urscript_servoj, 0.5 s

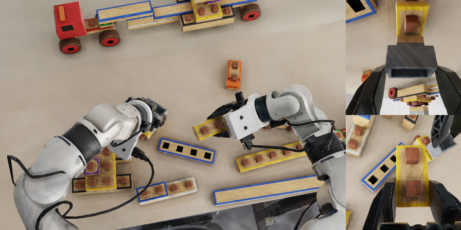R joints -62 -61 53 25 35 -25 72, 310 -93 110, 1 75 -66, 88 30 35, 31. L joints -108 43 -104 15 63 -43 -8, 363 33 81, 37 -29 -88, 64 77 1, 51. Camera 70 17 929, 31 -3 -95, -10 -100 0
servoj([-1.0899, -1.0666, 0.9231, 0.4449, 0.6138, -0.4285, 1.2540]) # right
rq_move(156) # right
servoj([-1.8853, 0.7444, -1.8128, 0.2586, 1.0940, -0.7469, -0.1453]) # left
rq_move(93) # left

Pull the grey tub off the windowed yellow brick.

rq_move(255) # right
servoj([-1.8922, 0.7465, -1.8016, 0.2553, 1.0894, -0.7272, -0.1570]) # left
rq_move(225) # left
